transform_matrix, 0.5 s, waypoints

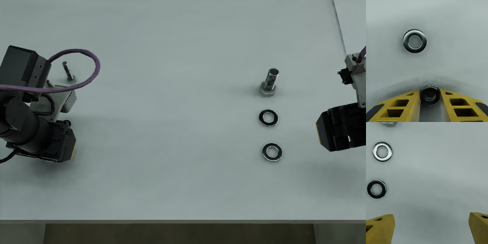R 299 -282 111, 37 8 -92, 22 -98 0, 69. L 300 211 14, 15 -16 -98, -23 -97 13, 18. Camera 3 -4 719, 45 -1 -89, 0 -100 1
right matrix: 0.902 0.221 0.372 0.299 0.206 -0.975 0.081 -0.282 0.381 0.004 -0.925 0.111; gripper: 0.069
left matrix: 0.962 -0.227 0.149 0.300 -0.203 -0.966 -0.163 0.211 0.181 0.127 -0.975 0.014; gripper: 0.018

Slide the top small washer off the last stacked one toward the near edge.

right matrix: 0.901 0.231 0.368 0.300 0.212 -0.973 0.093 -0.282 0.380 -0.006 -0.925 0.112
left matrix: 0.932 -0.250 0.263 0.295 -0.199 -0.958 -0.204 0.207 0.303 0.138 -0.943 0.050; gripper: 0.012
